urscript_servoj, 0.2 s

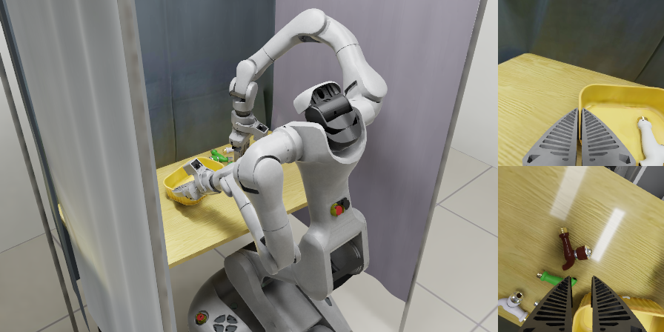R joints 58 -15 -145 -103 -14 36 32, 457 -93 100, 10 -3 -99, -40 91 -7, 35. L joints 91 -5 17 -138 -18 55 42, 517 169 62, 81 18 -56, 27 -96 9, 4. Camera -848 954 1235, 63 -53 -56, -64 -77 0
servoj([1.0114, -0.2675, -2.5253, -1.7961, -0.2431, 0.6308, 0.5565]) # right
rq_move(180) # right
servoj([1.5949, -0.0934, 0.2924, -2.4033, -0.3076, 0.9538, 0.7385]) # left
rq_move(246) # left

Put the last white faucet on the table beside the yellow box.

servoj([0.9835, -0.2232, -2.5048, -1.7363, -0.1616, 0.5907, 0.5918]) # right
rq_move(177) # right
rq_move(255) # left
